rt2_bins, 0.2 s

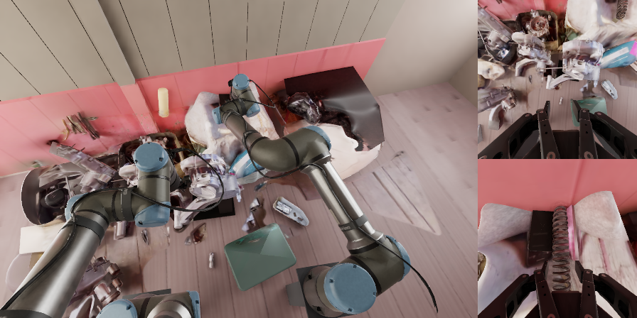R 979 -130 409, 42 0 -91, 2 -100 1, 58. L 380 175 623, 17 3 -99, 17 -99 0, 51. Camera 15 -6 1387, 52 -7 -85, -14 -99 0

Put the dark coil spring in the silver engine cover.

0 127 128 125 128 128 128 86 128 128 128 128 128 128 106
